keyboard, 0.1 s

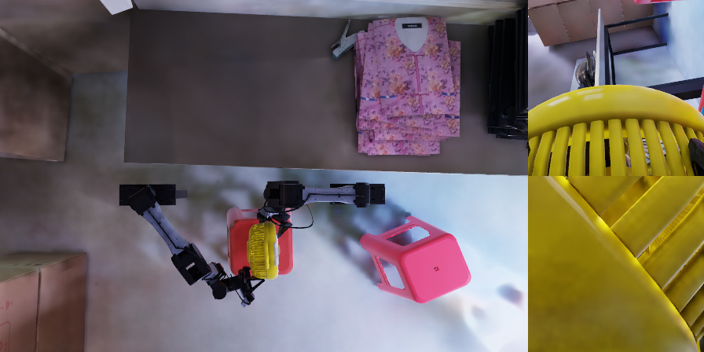R 78 1647 -159, -33 31 -89, -71 53 45, 98. L 35 1638 -354, 96 -1 27, -4 98 18, 98. Camera 1487, 3 100 4, 100 -3 0

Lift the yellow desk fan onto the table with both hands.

R> r21 j1 L> r19 w5 q1
